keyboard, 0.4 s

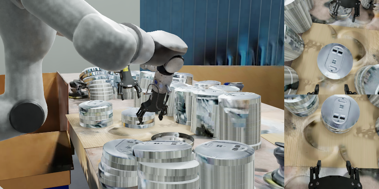R 32 305 1094, -19 85 48, 93 0 38, 69. L -47 285 1355, 25 87 -43, -87 1 -49, 69. Camera 385, 0 20 98, 100 0 0

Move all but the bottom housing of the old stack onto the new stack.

R> a2 r2 w81 k2 q6 l1 L> a5 f9 s7
